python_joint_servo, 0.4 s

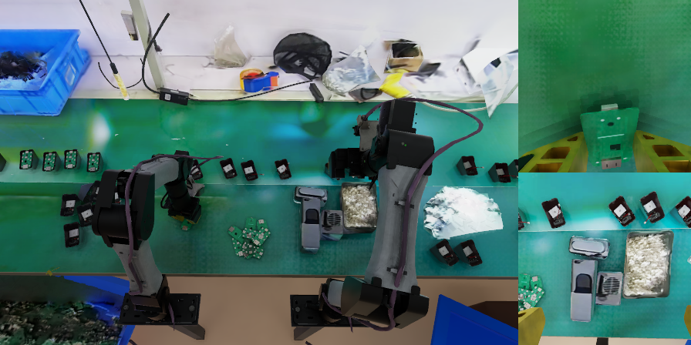R joints -12 76 97 -84 -7 -11, 270 -269 312, 46 2 -89, 2 -100 -2, 94. L joints -6 107 62 -56 5 11, 264 190 15, -20 -7 -98, -27 -96 12, 30. Camera -139 -31 918, 54 0 -84, 1 -100 1
right.servo_j([-0.212, 1.333, 1.690, -1.463, -0.119, -0.199])
right.gripper.move(0.094)
left.servo_j([-0.098, 1.869, 1.088, -0.986, 0.087, 0.192])
left.gripper.move(0.030)

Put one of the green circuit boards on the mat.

left.servo_j([-0.100, 1.868, 1.089, -0.988, 0.091, 0.190])
left.gripper.move(0.052)
